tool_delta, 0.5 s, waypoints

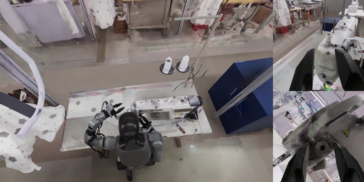R 23 1045 395, -62 -43 66, 62 -78 7, 35. L -110 907 427, 85 4 52, 52 0 -85, 29. Camera 1169, -1 85 52, 100 1 0

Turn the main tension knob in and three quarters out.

R500501501512504489478 L500500500500500500501
